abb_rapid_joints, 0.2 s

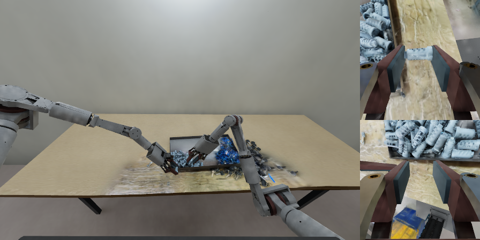R joints 139 -92 -103 -84 41 118 32, 526 -63 96, 2 46 -89, 5 -89 -46, 30. L joints -18 71 39 -104 -140 23 54, 492 22 67, -8 -62 -78, -99 13 1, 33. Torso joints 634. Base. Head 0 36. Camera 109 0 679, 81 0 -59, 0 -100 0
T_ROB_R: MoveAbsJ [139.3,-91.9,-103.0,-83.5,40.6,118.3,32.2], vmax, fine, tool0;
T_ROB_R: g_MoveTo 30.4;
T_ROB_L: MoveAbsJ [-18.1,71.4,39.4,-103.6,-140.1,22.5,53.9], vmax, fine, tool0;
T_ROB_L: g_MoveTo 32.5;
Set_torso [633.6];
Set_base [0.0,0.0,0.0];
Set_head [0.0,36.0];

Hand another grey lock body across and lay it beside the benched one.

T_ROB_R: MoveAbsJ [141.6,-91.8,-105.0,-81.3,39.9,119.1,30.5], vmax, fine, tool0;
T_ROB_R: g_MoveTo 37.3;
T_ROB_L: MoveAbsJ [-20.8,72.5,41.9,-105.4,-139.7,21.8,51.8], vmax, fine, tool0;
T_ROB_L: g_MoveTo 0.0;
Set_base [-0.1,0.0,0.0];
Set_head [0.0,35.9];
